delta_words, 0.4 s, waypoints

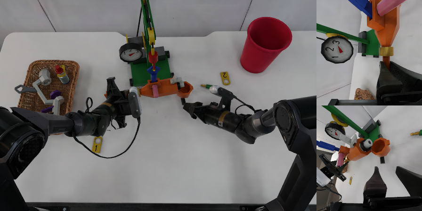R 105 782 358, -62 56 55, 72 69 10, 49. L -120 754 395, 28 63 73, 17 71 -68, 16. Camera 853, -1 90 43, 100 2 0

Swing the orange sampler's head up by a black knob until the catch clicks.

R left 20 down 16 away 24 tipaway 1 cw 1 close 16 L right 0 tipaway 0 close 16
